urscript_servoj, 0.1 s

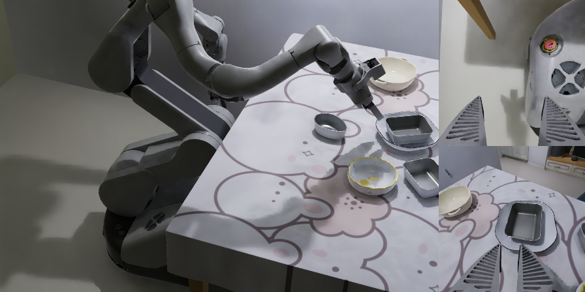R joints -6 -34 -33 -97 65 -79 -5, 638 -64 107, 42 44 -79, 59 -80 -12, 35. L joints 104 10 -11 -113 -3 57 -12, 22 343 -298, 5 0 -100, 0 -100 0, 119. Base. Camera 647 -1872 1330, -22 76 -61, 96 27 0
servoj([-0.1019, -0.6001, -0.5679, -1.6845, 1.1346, -1.3740, -0.0882]) # right
rq_move(181) # right
servoj([1.8208, 0.1716, -0.1992, -1.9722, -0.0571, 0.9915, -0.2084]) # left
rq_move(2) # left
set_base([0.000, 0.000, 0.0000])

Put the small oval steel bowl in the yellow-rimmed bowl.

servoj([-0.1184, -0.7230, -0.6266, -1.8679, 1.3275, -1.3779, -0.2202]) # right
rq_move(178) # right
set_base([0.000, 0.000, 0.0002])
